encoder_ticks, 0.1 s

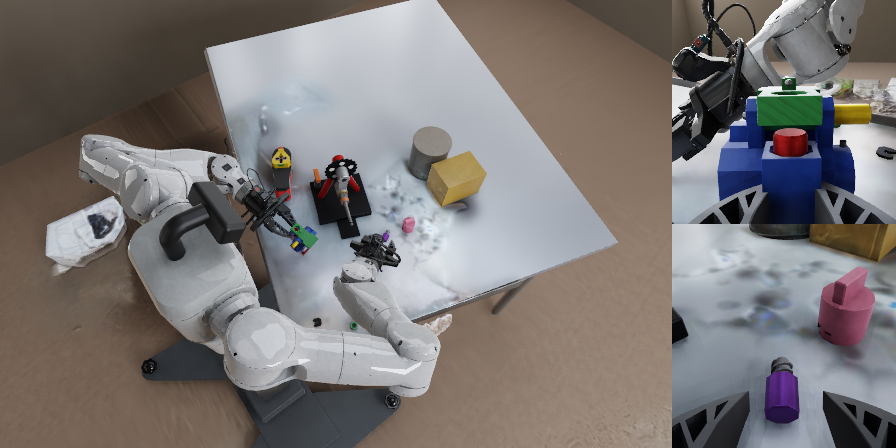R joints -16 -51 -33 -104 86 -14 -42, 475 -29 24, 77 39 -50, 45 -89 0, 40. L joints -48 25 87 -119 -38 -16 -44, 253 112 119, 26 -93 -25, -97 -26 -4, 25. Camera -6 -449 1199, 30 41 -86, 81 -59 0
1864,1464,1670,860,3026,1883,1568,40,1507,2330,3033,699,1613,1864,1550,25

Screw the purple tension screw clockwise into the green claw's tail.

1859,1452,1674,874,3031,1882,1569,41,1507,2330,3033,699,1613,1864,1550,0
